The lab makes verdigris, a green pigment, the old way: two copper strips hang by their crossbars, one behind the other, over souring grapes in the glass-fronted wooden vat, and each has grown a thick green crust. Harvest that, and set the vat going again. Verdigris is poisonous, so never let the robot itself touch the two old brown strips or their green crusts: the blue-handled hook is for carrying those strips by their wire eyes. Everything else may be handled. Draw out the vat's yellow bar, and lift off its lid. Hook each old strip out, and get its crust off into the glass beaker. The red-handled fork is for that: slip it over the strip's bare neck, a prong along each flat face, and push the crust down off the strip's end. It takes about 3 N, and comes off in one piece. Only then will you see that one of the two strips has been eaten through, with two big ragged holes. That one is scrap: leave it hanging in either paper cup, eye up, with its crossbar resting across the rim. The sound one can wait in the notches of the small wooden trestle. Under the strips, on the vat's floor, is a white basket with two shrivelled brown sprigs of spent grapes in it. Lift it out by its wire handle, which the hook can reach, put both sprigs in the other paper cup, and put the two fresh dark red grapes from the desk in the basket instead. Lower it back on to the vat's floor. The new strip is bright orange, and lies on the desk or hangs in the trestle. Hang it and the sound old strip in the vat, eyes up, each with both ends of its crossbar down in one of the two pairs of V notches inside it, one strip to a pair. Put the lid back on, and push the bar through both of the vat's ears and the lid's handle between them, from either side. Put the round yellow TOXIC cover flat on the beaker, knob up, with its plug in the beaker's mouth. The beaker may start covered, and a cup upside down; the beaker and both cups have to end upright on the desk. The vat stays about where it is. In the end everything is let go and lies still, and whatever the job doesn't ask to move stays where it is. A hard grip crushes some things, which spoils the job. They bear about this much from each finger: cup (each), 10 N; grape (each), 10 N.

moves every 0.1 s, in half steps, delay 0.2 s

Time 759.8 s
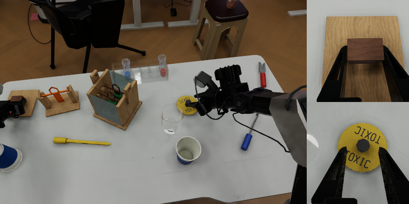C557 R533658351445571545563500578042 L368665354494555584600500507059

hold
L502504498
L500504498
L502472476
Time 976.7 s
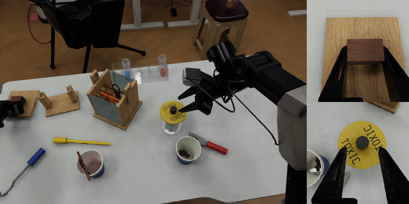C557 R519634330429570501501500600042 L369662353496558582600498506040

L548368506510520504490
L561382498507520505490
L576396493506518503490
L585400488506516503490
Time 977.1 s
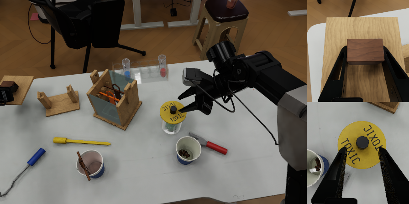C557 R519634330429570501501500600042 L378637353506555584600500493040

L596410486506516503490
L602416485504518503490
L591436487504514503490
L577452491504510503490
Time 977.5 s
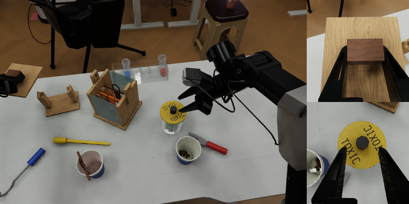C557 R519634330429570501501500600042 L394623351514554583599500483040

L569462489502510500490
L548476492500508500490
L550478492500506500490
L562476492502506500490
